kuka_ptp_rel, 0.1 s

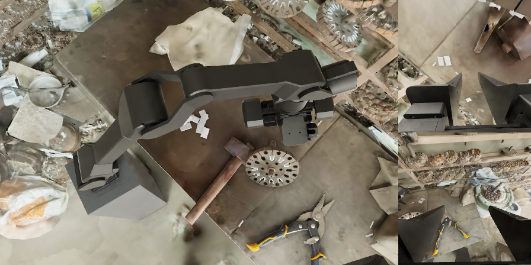R joints -1 70 73 -44 1 0, 351 -237 276, 75 -3 -66, -2 -100 2, 86. L joints -15 125 106 -63 0 100, 441 111 72, 14 -3 -99, -89 43 -14, 31. Camera 148 3 749, 15 25 -96, 86 -51 0

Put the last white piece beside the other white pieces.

R: GRIP(86.0)
L: PTP_REL {A1 0.81, A2 -3.86, A3 -5.67, A4 0.53, A5 -0.06, A6 3.87}
L: GRIP(30.5)
